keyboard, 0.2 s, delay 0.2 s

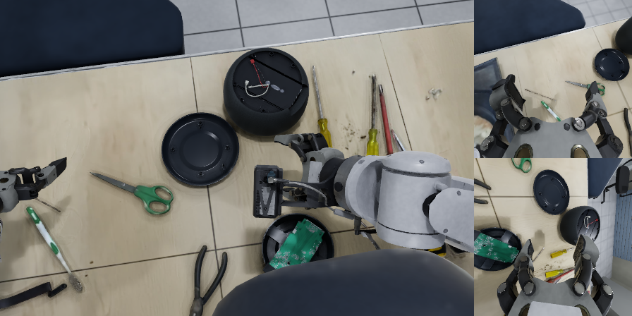R 75 707 226, -54 74 41, 2 -47 88, 82. L -335 691 235, 11 61 78, 99 -2 -12, 121. Camera 856, 0 95 32, 100 0 0

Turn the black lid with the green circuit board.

R> a11 f12 s18 k1 q4 l3 x1
